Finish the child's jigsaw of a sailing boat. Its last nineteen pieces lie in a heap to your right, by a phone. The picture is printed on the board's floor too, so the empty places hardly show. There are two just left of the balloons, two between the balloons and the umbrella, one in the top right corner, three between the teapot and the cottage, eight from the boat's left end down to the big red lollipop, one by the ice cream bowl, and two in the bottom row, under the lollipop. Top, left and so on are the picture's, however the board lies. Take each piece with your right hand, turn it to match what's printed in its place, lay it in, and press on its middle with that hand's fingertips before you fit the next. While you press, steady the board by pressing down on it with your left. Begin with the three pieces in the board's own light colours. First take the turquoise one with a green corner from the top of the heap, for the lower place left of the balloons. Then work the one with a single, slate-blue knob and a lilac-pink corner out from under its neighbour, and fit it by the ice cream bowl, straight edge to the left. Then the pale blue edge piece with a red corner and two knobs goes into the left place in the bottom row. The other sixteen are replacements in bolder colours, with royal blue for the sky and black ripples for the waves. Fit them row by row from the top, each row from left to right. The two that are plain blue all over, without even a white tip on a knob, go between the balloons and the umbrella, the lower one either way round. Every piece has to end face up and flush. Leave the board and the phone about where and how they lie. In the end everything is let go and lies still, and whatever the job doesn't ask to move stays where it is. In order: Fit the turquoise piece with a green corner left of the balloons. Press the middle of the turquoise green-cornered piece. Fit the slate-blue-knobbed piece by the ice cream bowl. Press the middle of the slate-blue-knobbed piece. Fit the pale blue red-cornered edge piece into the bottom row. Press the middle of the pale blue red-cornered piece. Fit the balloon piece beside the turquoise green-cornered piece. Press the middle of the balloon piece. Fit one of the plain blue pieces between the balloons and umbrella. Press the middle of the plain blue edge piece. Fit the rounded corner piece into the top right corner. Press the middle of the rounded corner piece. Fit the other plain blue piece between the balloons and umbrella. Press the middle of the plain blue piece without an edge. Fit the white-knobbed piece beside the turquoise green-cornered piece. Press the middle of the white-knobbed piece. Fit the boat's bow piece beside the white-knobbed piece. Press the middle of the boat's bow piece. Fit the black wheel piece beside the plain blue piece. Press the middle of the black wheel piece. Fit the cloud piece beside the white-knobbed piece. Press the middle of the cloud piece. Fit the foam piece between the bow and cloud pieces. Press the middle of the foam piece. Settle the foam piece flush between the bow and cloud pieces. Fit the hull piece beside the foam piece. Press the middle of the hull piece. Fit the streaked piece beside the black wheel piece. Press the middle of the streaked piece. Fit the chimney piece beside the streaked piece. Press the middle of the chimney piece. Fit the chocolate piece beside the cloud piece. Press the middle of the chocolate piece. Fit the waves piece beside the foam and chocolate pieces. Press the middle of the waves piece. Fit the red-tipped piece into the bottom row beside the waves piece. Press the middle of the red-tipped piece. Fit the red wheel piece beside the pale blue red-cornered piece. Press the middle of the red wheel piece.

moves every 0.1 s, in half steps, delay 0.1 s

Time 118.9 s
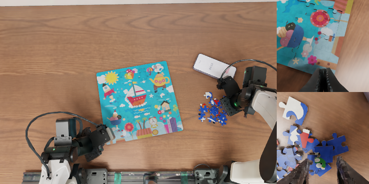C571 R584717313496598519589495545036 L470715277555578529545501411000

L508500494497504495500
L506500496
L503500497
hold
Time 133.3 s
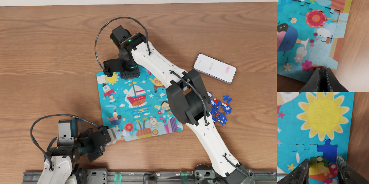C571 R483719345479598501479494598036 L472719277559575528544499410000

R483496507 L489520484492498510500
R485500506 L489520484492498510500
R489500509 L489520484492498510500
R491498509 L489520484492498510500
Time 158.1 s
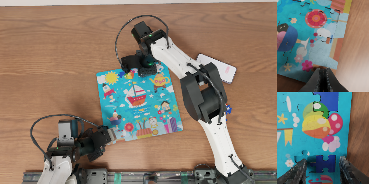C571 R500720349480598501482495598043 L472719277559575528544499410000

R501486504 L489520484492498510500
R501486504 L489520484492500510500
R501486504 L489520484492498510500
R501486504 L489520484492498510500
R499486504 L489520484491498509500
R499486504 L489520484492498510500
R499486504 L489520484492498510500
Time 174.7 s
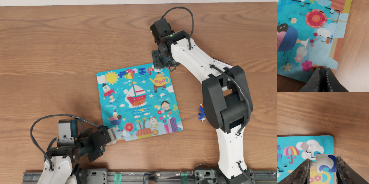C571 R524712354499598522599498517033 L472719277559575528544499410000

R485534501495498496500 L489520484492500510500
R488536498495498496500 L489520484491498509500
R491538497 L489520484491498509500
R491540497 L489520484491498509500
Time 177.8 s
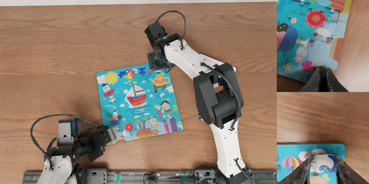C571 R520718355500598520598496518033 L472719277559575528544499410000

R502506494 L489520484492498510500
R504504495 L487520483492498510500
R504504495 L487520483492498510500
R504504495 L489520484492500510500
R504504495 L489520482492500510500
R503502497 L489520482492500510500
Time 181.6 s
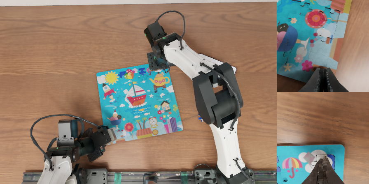C571 R520718355501598521598495517000 L472719277559575528544499410000

R504520493 L489520484491498509500
R505524491495500496500 L489520484491498509500
R506530489493500496500 L489520484491498509500
R507536485491500495500 L489520484491498509500
R507536485491500495500 L489520484491498509500
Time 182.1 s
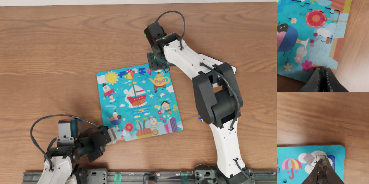C571 R520719355501598521598495517000 L472719277559575529544500410000

R506532487493500496500 L487520483491498509500
R506530487492500497500 L489520484491498509500
R506530487492500497500 L489520484491500509500
R506528487492500497500 L489520484491500509500
R506528487492500497500 L489520484491498509500
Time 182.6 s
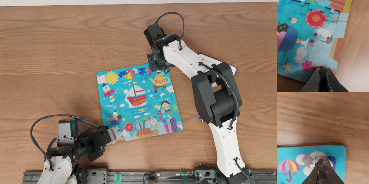C571 R521720355502598520598495517000 L472719277559575528544499410000

R506528487492500497500 L489520482492500510500
R506528487492500497500 L489520482492500510500
R506528487492500497500 L489520484492498510500
R506526489492500497500 L487520483492498510500
R506526489492500497500 L487520483492498510500
R506526489492500497500 L489520484492498510500
R506526489494500498500 L489520482492500510500
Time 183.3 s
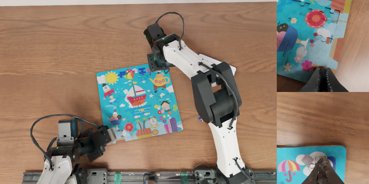C571 R521720355502598520598495517000 L472719277559575528544499410000

R506526489494500498500 L489520484492498510500
R506526487492500497500 L489520484492498510500
R506526487494500498500 L487520483492498510500
R506526489494500498500 L487520483492498510500
R502508494498500499500 L489520484492500510500
R499492504502500501500 L489520482492500510500
R497476508505500504500 L489520482492498510500
R494460511509500505500 L489520484492498510500
R494452511511500506500 L487520483492498510500
R493442515513500506500 L489520484491498509500
R503434503511482506536 L489520484491498509500
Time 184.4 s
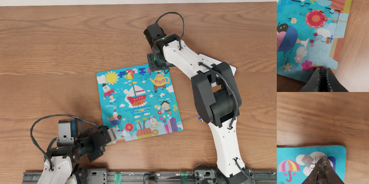C571 R521720355502598520598495517000 L472719277559575528544500410000

R511428493511466506536 L489520484491498509500
R530422474509452505521 L489520484491498509500
R542418461508444507500 L487520483491498509500
R555420455508442507500 L487520483491498509500
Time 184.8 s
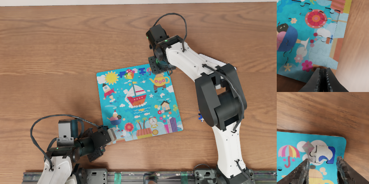C571 R523718351499598519595495531036 L472719277559575528544500410000

R556428451509440505500 L489520484491500509500
R554438446507436504500 L489520482491500509500
R552446444507436504500 L489520482491500509500
R552450444509434505500 L489520482492500510500
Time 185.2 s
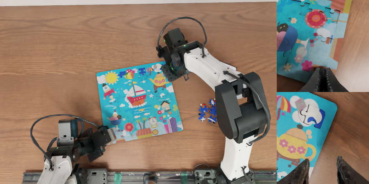C571 R533713342494599516583496555036 L472719277559575528544499410000

R552454444509434505500 L489520482492500510500
R552458444511434506500 L489520482492500510500
R552462444511434506500 L489520484492498510500
R551468443511434506500 L489520484492498510500
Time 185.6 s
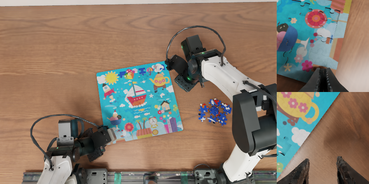C571 R543711332490599511564498577036 L472719277559575528544499410000

R551472443511434506500 L487520483492498510500
R550478439509434505500 L487520483492498510500
R551482437509434505500 L489520484492498510500
R548490438511434504500 L489520482492500510500
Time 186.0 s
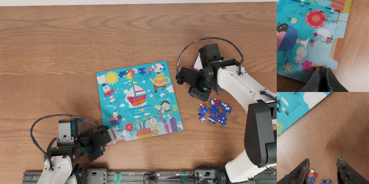C571 R552712323486599507540499592036 L472719277559575528544499410000

R544494443511436504500 L489520484492498510500
R529490457509450505500 L489520484492498510500
R521492467511454506500 L487520483492498510500
R518494472511458506500 L487520483492498510500
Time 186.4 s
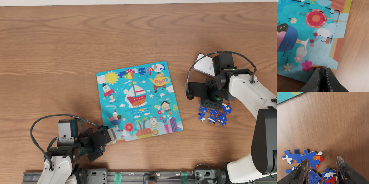C571 R560714315485599503514499599036 L472719277559575528544499410000

R518496470509462505500 L489520484492500510500
R513494479511468506500 L489520482492500510500
R509494484511464504500 L489520484492498510500
R506492489511462504500 L489520484492498510500
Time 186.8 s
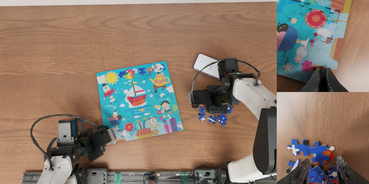C571 R563717310484599499498500600036 L472719277559575528544499410000

R505494491511460504500 L487520483492498510500
R504498493509472505500 L487520483492498510500
R503502492507482504500 L489520484492498510500
R498504493504490506500 L489520482492500510500
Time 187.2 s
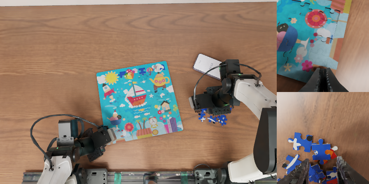C571 R564717310484599500482497598036 L472719277559575528544499410000

R497504491503494505500 L489520484492498510500
R497500491503498505500 L489520484492498510500
R499498491503498505500 L489520484492498510500
R499496491503498505500 L487520483492498510500
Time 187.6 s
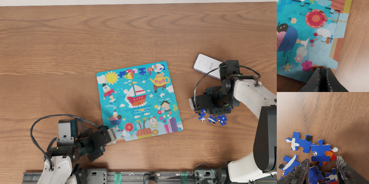C571 R564718310484599500479497598036 L472719277559575528544499410000

R499496491503498505500 L489520484492498510500
R499494491 L489520484492498510500
R499494491 L487520483492498510500
R497492495 L487520483492498510500
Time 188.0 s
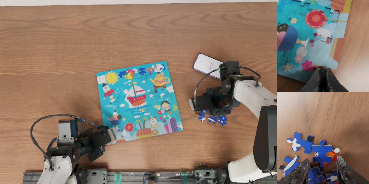C571 R564719309483599499479497598036 L472719277559575528544499410000

R498490499 L489520484492500510500
R499490504 L489520482491500509500
R499490504 L489520484491500509500
R499494502 L489520484491498509500
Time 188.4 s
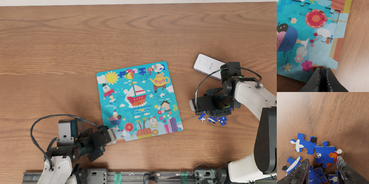C571 R564718309482598500478496598036 L472719277559575528544499410000

L489520482492500510500
L489520484492498510500
L489520484492498510500
L487520483492498510500
R502506501500502500500 L487520483492498510500
R503512503 L489520484492498510500
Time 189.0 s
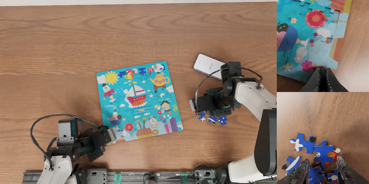C571 R563718309481598501478495597036 L472719277559575528544499410000

R503514503500504500500 L489520482492500510500
R503518499 L489520484492498510500
R502522494 L487520483492498510500
R500520494494504500500 L487520483492498510500
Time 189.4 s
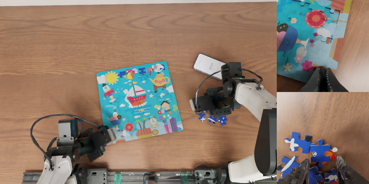C571 R564719310481598504479492597036 L472719277559575528544499410000

R500516494494502500500 L489520484492500510500
R501516492492502499500 L489520482492500510500
R500516494492502499500 L489520484492498510500
R500516494494502500500 L487520483492498510500
R500514494494502500500 L487520483492498510500
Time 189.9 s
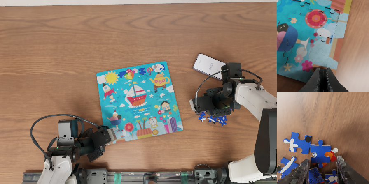C571 R564719310481598504479492597036 L472719277559575528544499410000

R499510496 L489520484492498510500
R501506496 L489520482492500510500
L489520484492498510500
L487520483492498510500
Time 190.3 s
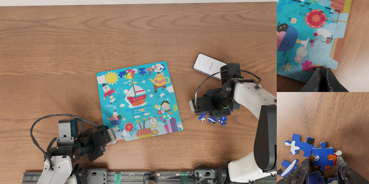C571 R564721309481598502479494598036 L472719277559575528544499410000

L487520483492498510500
L489520484492500510500
L489520482492500510500
R500500500500502500487 L489520482492500510500
R500500500500502500487 L489520484492498510500
R500500500500500500493 L487520483492498510500
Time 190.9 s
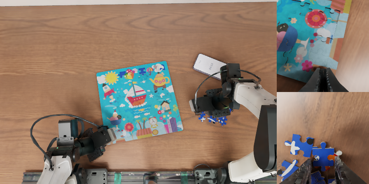C571 R564721309481598502480495598028 L472719277559575528544499410000

L487520483492498510500
L489520484492498510500
L489520482492500510500
R500492506504500499507 L489520484492498510500
R501482511508500501500 L489520484492498510500
R501468517513500500500 L487520483492498510500
R501456523519500500500 L487520483492498510500
R499458523519500500500 L489520484492498510500
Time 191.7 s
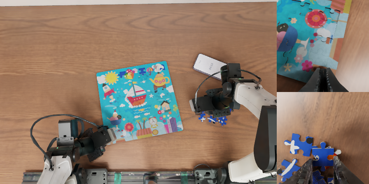C571 R564720310481598503480493598027 L472719277559575528544499410000

R499470516513500500500 L489520482492500510500
R499482508508500501500 L489520484492498510500
R499484508506500500500 L489520484492498510500
R499484508506500500500 L487520483492498510500
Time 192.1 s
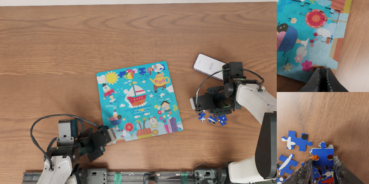C571 R564717311482598507480489597027 L472719277559575528544499410000

R499484508506500500500 L487520483492498510500
R498486506 L489520484492500510500
R499492504 L489520482492500510500
R499496502 L489520484492500510500
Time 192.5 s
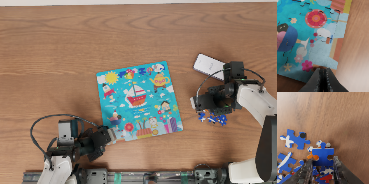C571 R564716312482598510480487597027 L472719277559575528544499410000

L489520484492498510500
L487520483492498510500
L487520483492498510500
L489520484492498510500
R477488511 L489520482492500510500
R456476523498500499500 L489520484492498510500
R436470540 L489520484492498510500
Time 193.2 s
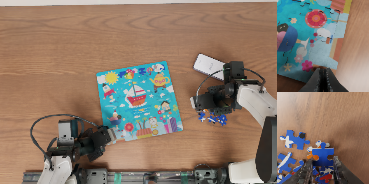C571 R563715312481598509481487597027 L472719277559575528544499410000

R427470556500502500500 L487520483492498510500
R424482551 L487520483492498510500
R444496536494504498500 L489520484492498510500
R444500536495504496500 L489520482492500510500
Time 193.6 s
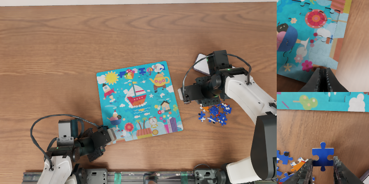C571 R551710319480597510479486597027 L472719277559575528544499410000

R438502541495504496500 L489520484492498510500
R425502547495504496500 L487520483492498510500
R441502537497504497500 L487520483492498510500
R441506537497504497500 L489520484492500510500
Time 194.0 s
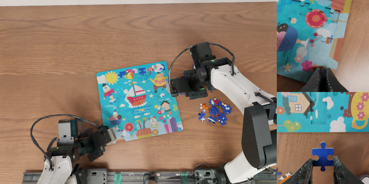C571 R540709325480598508480488597027 L472719277559575528544499410000

R436508540495504496500 L489520482492500510500
R422510546495502496500 L489520482492500510500
R437510536 L487520483492498510500
R439514537 L489520484492498510500
